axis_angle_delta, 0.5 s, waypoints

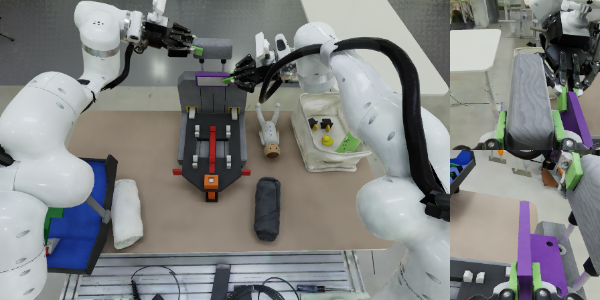R 664 -35 308, 9 93 -35, 98 -1 22, 13. L 730 51 377, -2 -96 -27, -100 2 0, 41. Camera 0 2 897, 55 -3 -83, -2 -100 3

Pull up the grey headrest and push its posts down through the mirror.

right position: 1.8 0.1 -0.5; rotation: -1.00 0.08 0.02 0.8; gripper: 0.0
left position: -0.1 0.0 -0.4; rotation: -0.96 -0.28 -0.02 0.4; gripper: 0.1
